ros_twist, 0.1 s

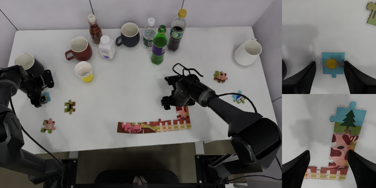R 252 -170 31, 0 0 -100, 16 -99 0, 73. L 307 404 18, 3 1 -100, -93 -36 -4, 55. Camera -3 -2 848, 35 -3 -94, -2 -100 2

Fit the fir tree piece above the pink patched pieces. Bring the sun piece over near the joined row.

right_twist: {linear: {x: 0.000, y: 0.000, z: 0.000}, angular: {x: 0.00, y: 0.00, z: 0.00}}
right_gripper: {position: 0.074}
left_twist: {linear: {x: -0.003, y: 0.000, z: -0.003}, angular: {x: 0.00, y: 0.00, z: 0.00}}
left_gripper: {position: 0.056}
